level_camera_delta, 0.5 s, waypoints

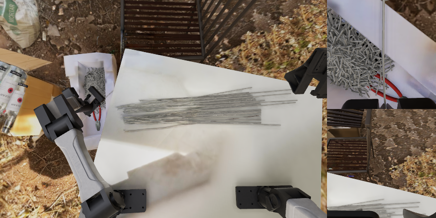R 371 399 167, -2 65 76, 100 -1 4, 73. L -350 1026 199, 22 94 28, 70 5 -72, 2. Camera 642, 6 98 20, 100 -6 0

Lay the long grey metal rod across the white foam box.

R500500500500500500500 L497495503501500501498
